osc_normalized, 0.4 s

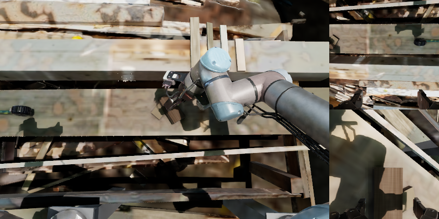R 470 18 747, -17 33 -93, -54 76 37, 79. L 371 446 1173, 48 -1 -88, -2 100 -2, 88. Camera 261 47 1548, 23 2 -97, 2 -100 -1

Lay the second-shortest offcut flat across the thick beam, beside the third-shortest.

[-0.020, 0.042, -0.125, 0.000, 0.000, 0.000, -0.80, 0.000, 0.000, 0.000, 0.000, 0.000, 0.000, -1.00]
